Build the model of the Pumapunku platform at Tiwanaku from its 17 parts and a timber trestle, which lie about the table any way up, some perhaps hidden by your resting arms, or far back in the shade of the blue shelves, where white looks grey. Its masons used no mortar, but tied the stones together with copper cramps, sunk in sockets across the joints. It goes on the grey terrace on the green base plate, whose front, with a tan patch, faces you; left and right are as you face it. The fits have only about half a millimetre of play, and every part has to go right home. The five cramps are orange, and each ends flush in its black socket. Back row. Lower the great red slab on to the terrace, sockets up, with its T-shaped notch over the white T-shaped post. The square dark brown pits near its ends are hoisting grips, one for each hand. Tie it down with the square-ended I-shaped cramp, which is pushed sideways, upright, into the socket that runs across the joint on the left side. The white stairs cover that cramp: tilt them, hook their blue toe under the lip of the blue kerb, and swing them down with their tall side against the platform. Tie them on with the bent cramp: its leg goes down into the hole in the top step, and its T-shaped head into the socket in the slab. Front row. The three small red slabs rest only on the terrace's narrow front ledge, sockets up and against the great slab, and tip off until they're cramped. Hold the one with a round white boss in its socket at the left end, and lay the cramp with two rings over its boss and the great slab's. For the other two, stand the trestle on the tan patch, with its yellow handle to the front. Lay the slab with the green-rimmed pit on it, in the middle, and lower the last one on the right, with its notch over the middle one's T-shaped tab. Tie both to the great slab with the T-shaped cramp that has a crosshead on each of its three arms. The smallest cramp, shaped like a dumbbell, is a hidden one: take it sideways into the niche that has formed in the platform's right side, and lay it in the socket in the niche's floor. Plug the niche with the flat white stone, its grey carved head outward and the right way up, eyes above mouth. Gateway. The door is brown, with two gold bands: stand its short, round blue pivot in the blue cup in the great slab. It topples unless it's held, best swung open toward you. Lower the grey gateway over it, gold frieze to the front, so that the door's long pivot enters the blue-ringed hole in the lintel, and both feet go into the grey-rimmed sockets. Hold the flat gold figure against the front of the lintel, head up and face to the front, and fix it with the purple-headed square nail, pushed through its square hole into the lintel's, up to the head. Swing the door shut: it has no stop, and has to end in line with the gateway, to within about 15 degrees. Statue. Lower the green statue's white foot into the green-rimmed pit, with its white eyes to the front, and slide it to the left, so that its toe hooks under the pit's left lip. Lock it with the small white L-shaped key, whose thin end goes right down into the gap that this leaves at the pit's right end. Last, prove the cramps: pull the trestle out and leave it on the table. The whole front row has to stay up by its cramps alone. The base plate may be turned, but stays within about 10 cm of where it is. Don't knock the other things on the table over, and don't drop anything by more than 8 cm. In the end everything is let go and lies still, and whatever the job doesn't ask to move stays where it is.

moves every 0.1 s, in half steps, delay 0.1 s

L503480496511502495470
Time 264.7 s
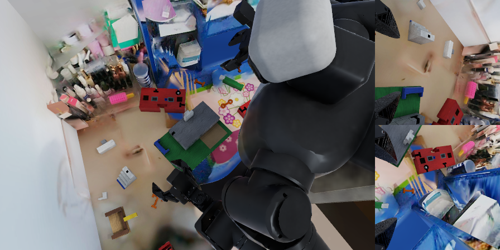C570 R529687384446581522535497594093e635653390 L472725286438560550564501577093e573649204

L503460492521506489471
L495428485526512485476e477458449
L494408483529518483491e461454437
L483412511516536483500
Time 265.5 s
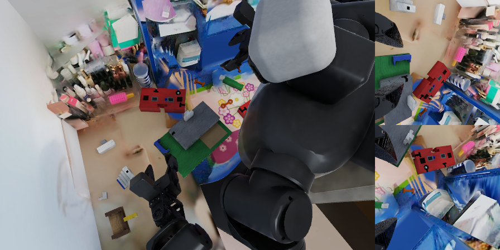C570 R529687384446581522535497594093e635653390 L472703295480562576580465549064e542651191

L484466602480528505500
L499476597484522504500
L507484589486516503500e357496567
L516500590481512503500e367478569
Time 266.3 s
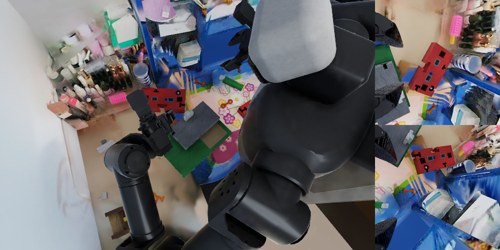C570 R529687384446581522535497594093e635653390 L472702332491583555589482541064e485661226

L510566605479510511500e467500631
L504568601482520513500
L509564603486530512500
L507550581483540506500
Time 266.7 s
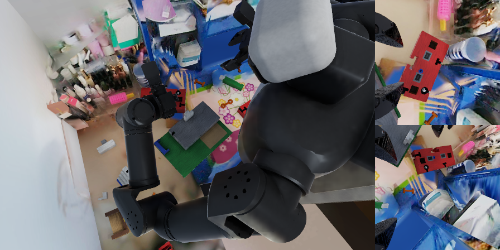C570 R529687384446581522535497594093e635653390 L473716354489590543594496533064e477661253

L506538562481550503500e453420602
L479524526477544503500e445398582
L459520494471538505500
L468528494480522505500
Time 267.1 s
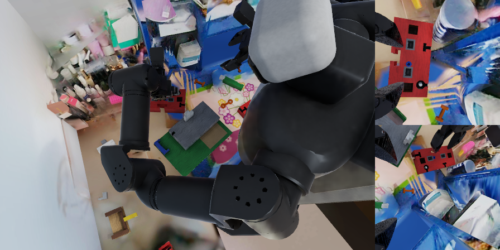C570 R529687384446581522535497594093e635653390 L473724363502595532600498501064e471648272

L485536505493506504500
L501528502e497490508
L502510499e495488503
L496500500
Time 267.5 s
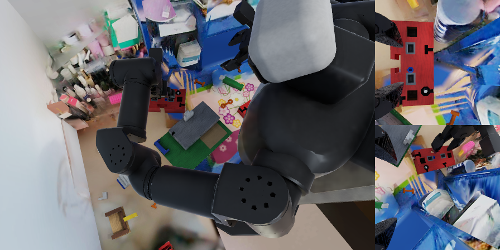C570 R529687384446581522535497594093e635653390 L471729364502597526600499495064e469642278

L495500498
hold
hold
hold
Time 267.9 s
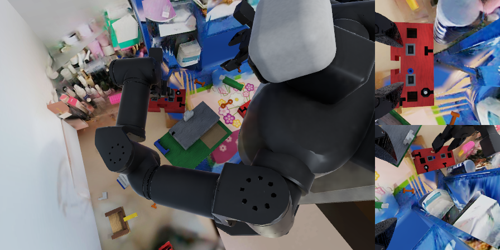C570 R529687384446581522535497594093e635653390 L471729364502597526600500495064e468641278

hold
L500520504
L503540510
L507550510
L509548509
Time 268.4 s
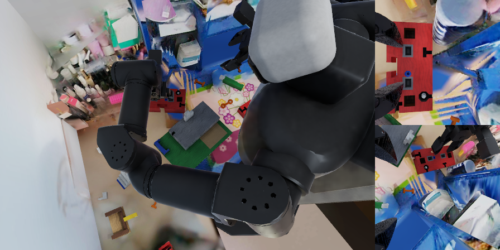C570 R529687384446581522535497594093e635653390 L470734365501596526600500496064e469642279

L505536506
L505528506
L504514504500502500460
L505504502500502500460
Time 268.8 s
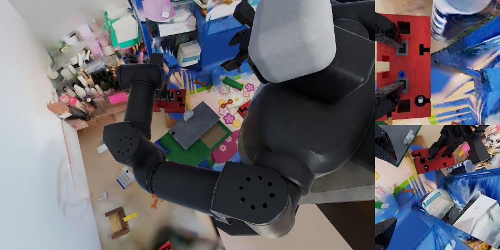C570 R529687384446581522535497594093e635653390 L470741366502597526600500496059e472644281

L503502501498500501460
L502502499499500503460
L500502500501500502460
L500502500500500500460
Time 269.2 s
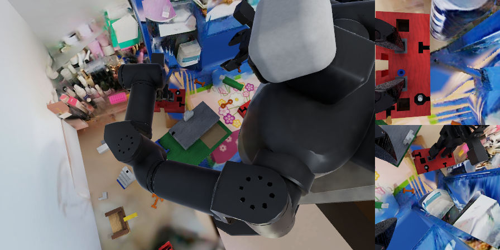C570 R529687384446581522535497594093e635653390 L471741367501597526600500496052e472644282

Le496492502
hold
hold
hold
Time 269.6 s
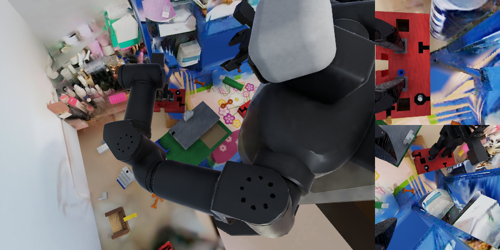C570 R529687384446581522535497594093e635653390 L471741367501597526600500496052e471643282

hold
L500478496
L501456493
L497418490
L495390494
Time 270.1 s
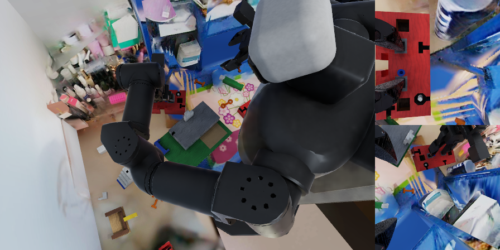C570 R529687384446581522535497594093e635653390 L471737363501597524600500496052e470642280

L495374489
L497368486504504500490
L521404485508526498490e462438465
L542442486512546496490e462430456
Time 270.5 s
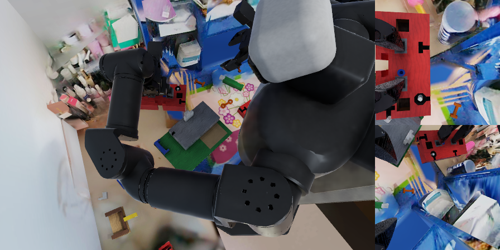C570 R529687384446581522535497594093e635653390 L472714359503597525600499491052e465635274

L552476474508556498490
L549490478508556498490
L545492486507558501490
L540494491505560502490
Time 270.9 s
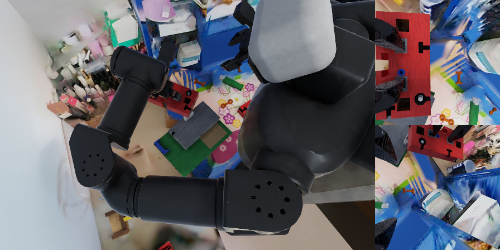C570 R529687384446581522535497594093e635653390 L482710356516595528589498454052e459624267

L534494492505560502490
L529498487504558503490
L526498480501560502490
L527498478501562502490
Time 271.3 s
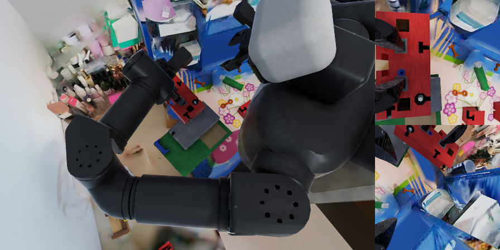C570 R529687384446581522535497594093e635653390 L489709354527594521560501420052e457615266

L524498477501560502490
L521498476501558502490e499494503
L522496478501558502490e501498506
L525494478501558502490
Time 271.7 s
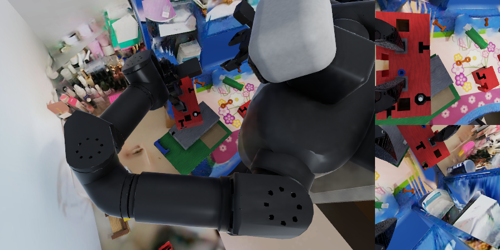C570 R529687384446581522535497594093e635653390 L494709349532594508518502402052e457612267

L521492480502560504490
L518492482502560504490
L518492482502558504490
L521492483502556504490e508504525
